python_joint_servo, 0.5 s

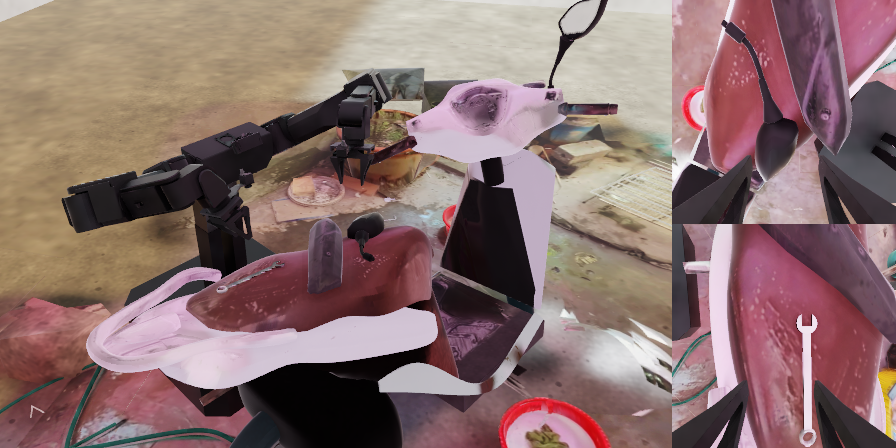R joints -125 56 100 -82 -107 63 79, 543 -275 947, 32 34 -89, 94 -2 33, 52. L joints 126 -22 -99 75 118 -7 -86, 594 41 982, 20 -22 -95, -87 -48 -7, 52. Torso joints 229. Base. Camera 1512 -924 1757, -59 58 -56, 70 71 0
right.servo_j([-2.188, 0.981, 1.753, -1.434, -1.860, 1.106, 1.387])
right.gripper.move(0.052)
left.servo_j([2.191, -0.381, -1.721, 1.312, 2.062, -0.130, -1.493])
left.gripper.move(0.052)
torso.move(0.229)
base.move(0.000, 0.000, 0.000)

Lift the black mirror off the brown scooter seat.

right.servo_j([-2.230, 0.852, 2.034, -1.112, -2.035, 1.354, 1.454])
right.gripper.move(0.040)
left.servo_j([2.155, -0.355, -1.839, 1.466, 1.916, 0.287, -1.095])
left.gripper.move(0.042)
base.move(0.000, 0.000, -0.001)
